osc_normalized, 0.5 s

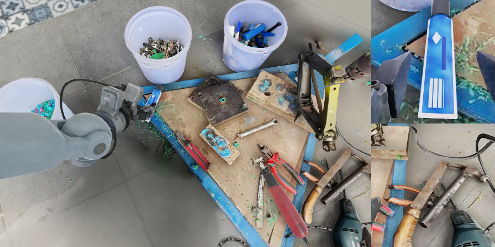R 433 -205 214, 82 15 -55, 18 -98 0, 101. L 453 452 68, 66 11 -74, 17 -99 0, 53. Camera 257 171 752, 27 19 -94, 55 -84 -1

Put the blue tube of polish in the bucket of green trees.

[0.000, 0.000, 0.000, 0.000, 0.000, 0.000, -1.00, 0.052, 0.023, -0.182, -0.003, 0.000, -0.063, -0.06]
